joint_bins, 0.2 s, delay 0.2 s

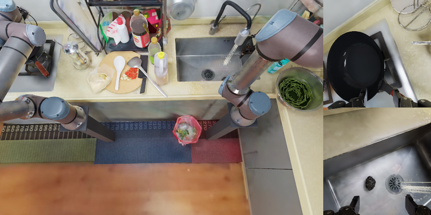R joints 49 -87 131 -115 -78 -18, 360 -583 49, -11 36 -93, 44 85 29, 78. L joints 79 -116 122 -101 -66 -169, 366 696 291, 15 39 -91, -32 -85 -42, 46. Camera -292 -25 1095, 31 0 -95, -2 -100 -1

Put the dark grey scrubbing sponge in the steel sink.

done
